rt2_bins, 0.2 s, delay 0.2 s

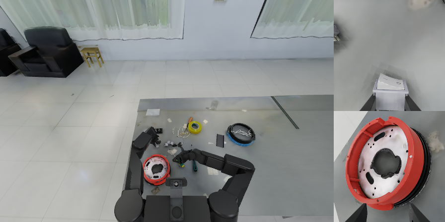R 357 -11 165, 5 78 -63, 64 -51 -57, 42. L 560 161 22, -24 -27 -93, -74 67 -1, 25. Camera -91 21 1158, 69 3 -72, 2 -100 -2

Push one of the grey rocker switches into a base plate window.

0 128 128 128 128 128 128 148 128 129 131 128 129 128 255
